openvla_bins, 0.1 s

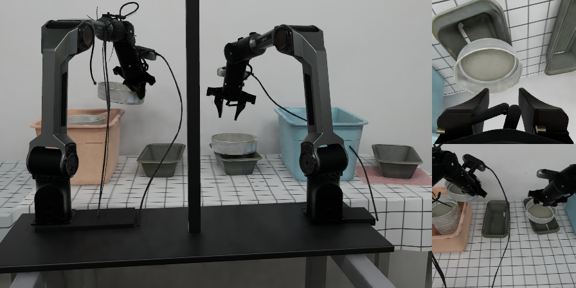R 38 -92 1494, -10 73 68, -98 -19 5, 41. L -229 -151 1481, 14 70 70, -84 -29 46, 4. Camera 414, 0 -98 -22

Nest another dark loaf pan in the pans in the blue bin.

116 135 131 130 128 130 106 115 127 128 126 119 117 0
